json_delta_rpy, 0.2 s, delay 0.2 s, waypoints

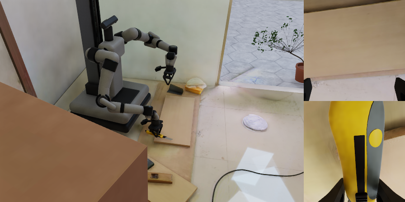R 398 -195 73, 16 -3 -99, 15 99 -1, 32. L 372 166 300, 2 -1 -100, -2 100 -1, 89. Camera 818 -1526 1309, -27 78 -56, 94 33 0

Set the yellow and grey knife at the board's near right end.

{"right": {"position": {"x": 11.3, "y": 42.2, "z": 5.0}, "rotation": {"roll": 0.6, "pitch": -0.5, "yaw": 12.6}, "grip": 0.00}}
